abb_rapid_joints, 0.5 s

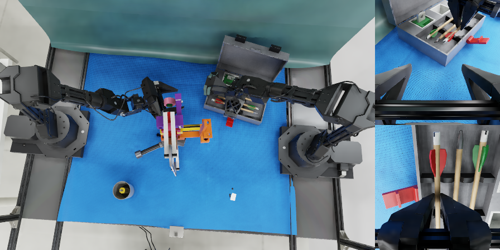R joints -28 6 32 1 49 -16, 156 -177 61, 0 2 -100, 97 -23 0, 5. L joints 15 11 49 -8 -42 -1, 142 30 120, 35 -88 -32, -92 -39 8, 66. Camera -195 -21 1047, 25 1 -97, 8 -100 1
T_ROB_R: MoveAbsJ [-28.3,5.8,32.3,1.5,48.6,-16.1], vmax, fine, tool0;
T_ROB_R: g_MoveTo 5.0;
T_ROB_L: MoveAbsJ [15.4,10.8,48.7,-8.2,-41.7,-0.6], vmax, fine, tool0;
T_ROB_L: g_MoveTo 66.4;

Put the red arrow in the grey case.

T_ROB_R: MoveAbsJ [-28.1,8.7,33.0,1.3,45.9,-15.9], vmax, fine, tool0;
T_ROB_R: g_MoveTo 0.0;
